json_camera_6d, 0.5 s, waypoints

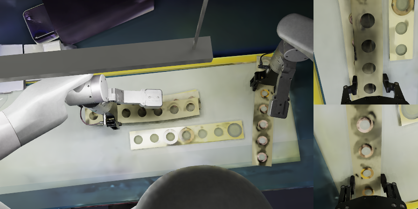R 306 -49 1140, -3 38 92, -99 -10 2, 52. L -108 24 1097, 17 20 96, 8 97 -22, 51. Camera 1118, 0 -22 -98
{"right": {"position": [0.306, -0.049, 1.140], "rotation": [-0.100, 0.917, -0.385, -0.995, -0.102, 0.015], "gripper": 0.052}, "left": {"position": [-0.108, 0.024, 1.097], "rotation": [0.983, -0.112, -0.146, 0.078, 0.972, -0.220], "gripper": 0.051}}

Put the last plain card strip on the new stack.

{"right": {"position": [0.306, -0.049, 1.140], "rotation": [-0.095, 0.918, -0.384, -0.995, -0.096, 0.017], "gripper": 0.044}, "left": {"position": [-0.104, 0.015, 1.102], "rotation": [0.982, -0.119, -0.147, 0.085, 0.972, -0.221], "gripper": 0.045}}
